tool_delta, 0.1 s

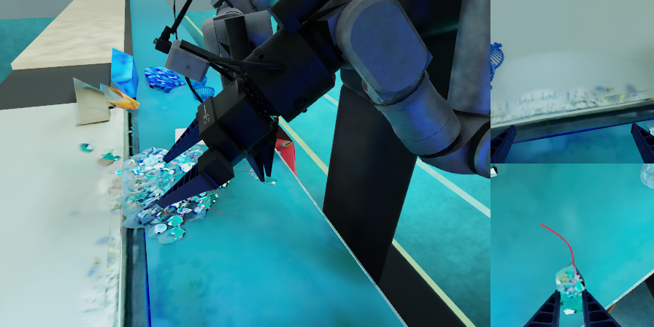R 41 411 621, 14 98 -10, 61 0 79, 20. L -98 244 368, -80 59 -14, -14 5 99, 103. Camera 481, 0 52 85, 100 0 0

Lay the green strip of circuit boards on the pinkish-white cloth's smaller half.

R552533472503500517489
